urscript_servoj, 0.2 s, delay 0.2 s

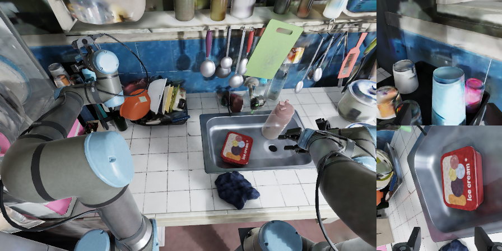R joints -122 -89 -127 -57 141 -3, 382 -450 181, 40 66 -64, -33 -55 -77, 65. L joints -80 -100 -98 -10 116 -14, 697 412 440, 71 58 -40, 64 -77 2, 88. Camera -105 -18 934, 63 -1 -77, -4 -100 -2
servoj([-2.1266, -1.5588, -2.2132, -0.9965, 2.4607, -0.0577]) # right
rq_move(64) # right
servoj([-1.3893, -1.7432, -1.7074, -0.1764, 2.0310, -0.2521]) # left
rq_move(0) # left

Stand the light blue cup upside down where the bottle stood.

rq_move(65) # right
servoj([-1.3582, -1.8561, -1.6229, -0.1345, 2.0119, -0.2419]) # left
